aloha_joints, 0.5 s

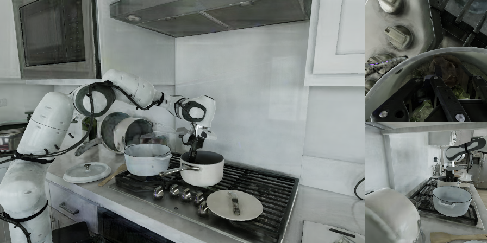R joints -3 26 -1 -85 5 96 30, 615 -15 97, -27 11 -96, 57 82 -7, 27. Camera 72 -816 489, 53 83 -17, 84 -54 0
[-0.045, 0.451, -0.020, -1.477, 0.088, 1.667, 0.515, 0.31]

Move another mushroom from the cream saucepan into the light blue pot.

[-0.046, 0.420, -0.021, -1.522, 0.103, 1.679, 0.504, 0.22]
